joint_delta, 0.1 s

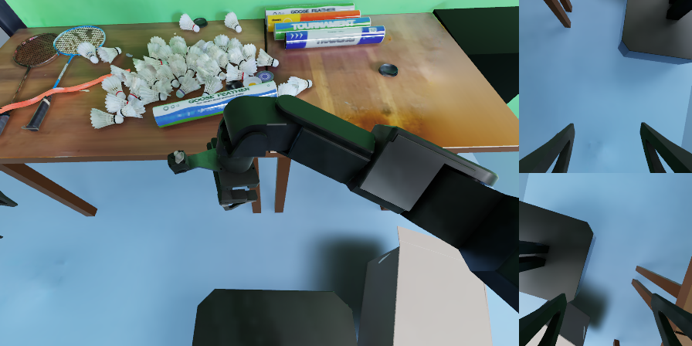R joints -46 5 65 -89 -55 38 87, 435 110 155, -10 33 -94, 95 30 0, 84. L joints 4 -80 -18 77 -14 -74 27, 369 553 138, 5 -34 -94, -99 -15 0, 66. Torso joints 60. Base. Camera 221 24 562, 52 4 -85, 2 -100 -3

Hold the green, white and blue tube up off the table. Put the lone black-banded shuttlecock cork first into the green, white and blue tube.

R500500500500500500500501 L500500500500500500500502 B510500500
